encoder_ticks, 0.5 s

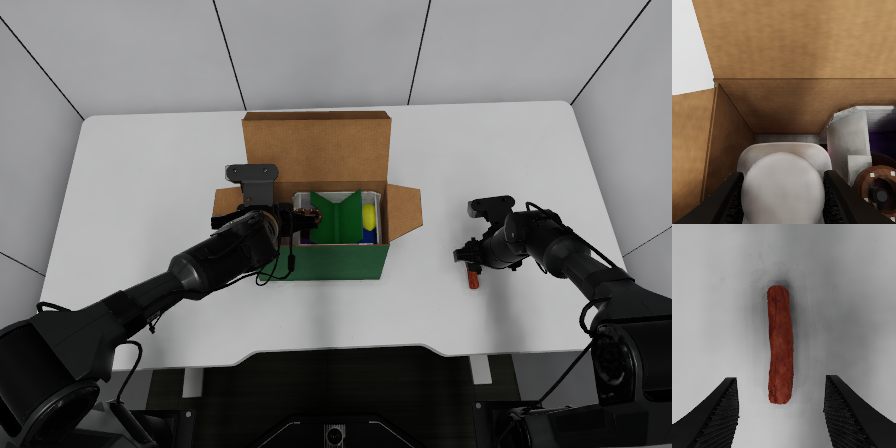R joints 3 95 -47 -1 38 0, 297 -285 78, 16 1 -99, 7 -100 0, 44. L joints -45 94 -64 39 44 -68, 349 107 179, 58 2 -81, 0 -100 -2, 39. Camera 1 -1 880, 42 -1 -91, -1 -100 0
2088,3135,1514,2041,2477,2051,44,1541,3117,1325,2497,2545,1280,39

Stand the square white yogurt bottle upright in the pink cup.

2088,3135,1514,2041,2475,2051,46,1543,3122,1334,2499,2534,1274,29
